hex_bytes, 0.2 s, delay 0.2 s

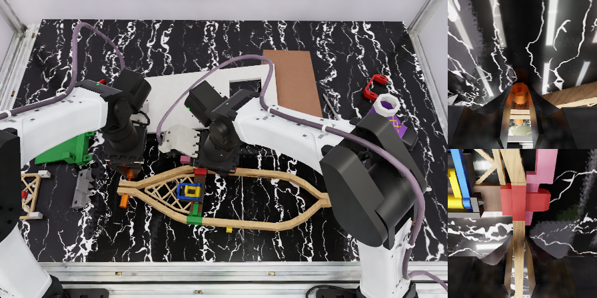R 6 706 302, -26 96 0, 5 1 100, 13. L -204 706 297, -2 100 5, 100 2 -6, 18. Camera 724, 1 89 45, 100 -1 0

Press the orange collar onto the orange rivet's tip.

800800800800800800FFF7E880A7DE800800800F11
